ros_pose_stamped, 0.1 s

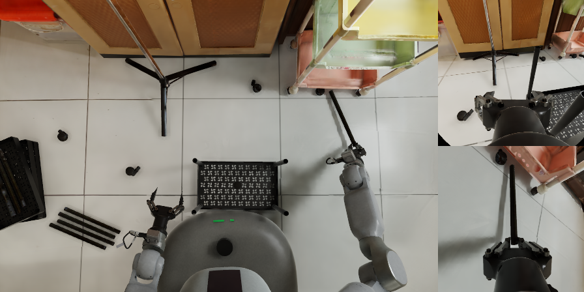R 510 -572 50, 53 -32 -79, 33 -78 53, 17. L 308 221 235, 81 -12 -57, -16 -99 -2, 97. Camera 350 -3 1492, 10 2 -99, 0 -100 -2
right_pose: {position: {x: 0.5098, y: -0.5722, z: 0.0502}, orientation: {x: 0.916, y: 0.235, z: 0.229, w: 0.231}}
right_gripper: {position: 0.0174}
left_pose: {position: {x: 0.3082, y: 0.2206, z: 0.2349}, orientation: {x: 0.884, y: -0.078, z: 0.461, w: 0.027}}
left_gripper: {position: 0.0966}

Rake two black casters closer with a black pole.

right_pose: {position: {x: 0.5455, y: -0.5590, z: 0.0449}, orientation: {x: 0.917, y: 0.235, z: 0.226, w: 0.230}}
right_gripper: {position: 0.0000}
